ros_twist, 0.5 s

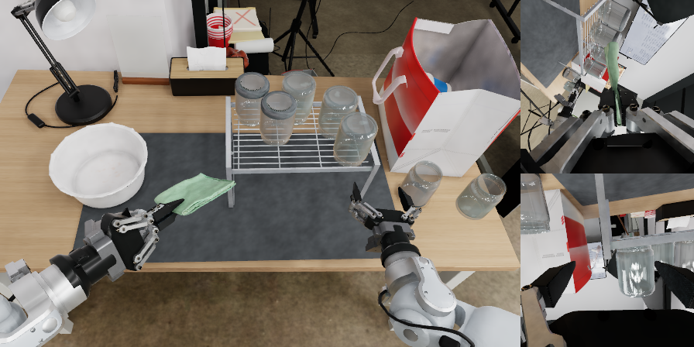R 607 -286 173, 98 -4 -19, 6 99 12, 101. L 477 102 326, 69 -70 -16, 45 26 85, 6. Camera 153 14 857, 58 -6 -81, -5 -100 4

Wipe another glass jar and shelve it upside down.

right_twist: {linear: {x: -0.016, y: -0.101, z: -0.050}, angular: {x: -0.06, y: -0.01, z: 0.04}}
right_gripper: {position: 0.101}
left_twist: {linear: {x: 0.000, y: 0.000, z: 0.000}, angular: {x: 0.00, y: 0.00, z: 0.00}}
left_gripper: {position: 0.000}
